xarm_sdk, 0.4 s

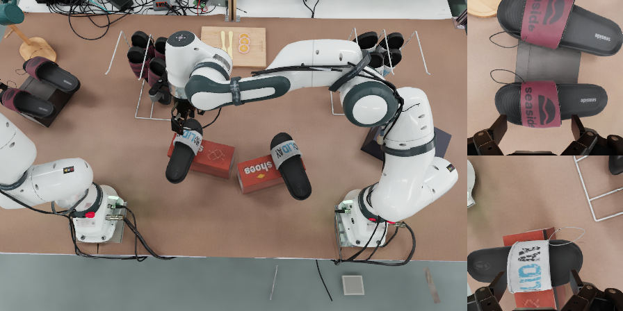R 248 160 229, -23 10 -97, 90 -36 -25, 85. L 412 911 197, -3 -26 -96, -29 -92 26, 89. Camera -167 -11 1108, 33 0 -95, 1 -100 1
right.set_servo_cartesian([248.5, 160.1, 228.7, -165.8, -0.4, 68.3])
right.set_gripper_position(808)
left.set_servo_cartesian([412.5, 911.0, 197.0, 165.0, -2.6, -16.7])
left.set_gripper_position(846)

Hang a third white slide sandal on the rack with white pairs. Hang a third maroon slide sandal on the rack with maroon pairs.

right.set_servo_cartesian([232.3, 160.8, 232.5, -163.7, 0.0, 69.1])
right.set_gripper_position(811)
left.set_servo_cartesian([412.7, 909.8, 186.1, 164.1, 0.2, -14.9])
left.set_gripper_position(850)
